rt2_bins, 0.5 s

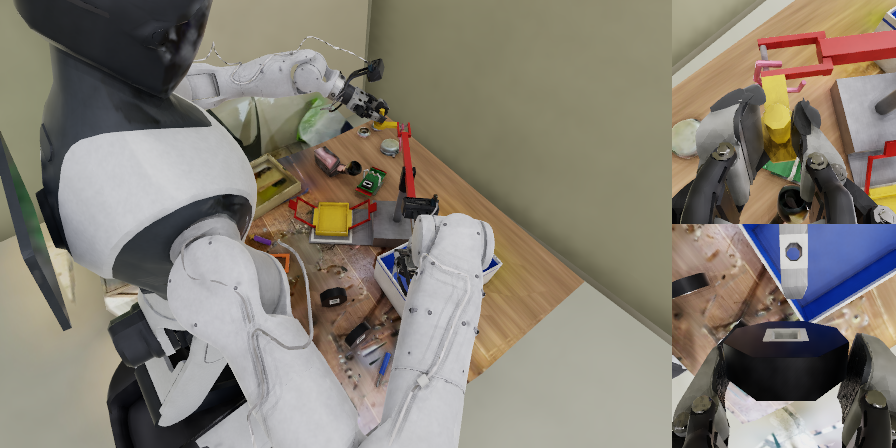R 341 -302 279, 24 28 -93, 75 -66 0, 79. L 621 126 279, 58 -67 -47, -73 -68 5, 16. Camera -6 -477 919, 35 47 -81, 80 -60 0

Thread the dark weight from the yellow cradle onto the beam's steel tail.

0 132 130 130 127 129 128 174 128 128 128 128 128 128 231
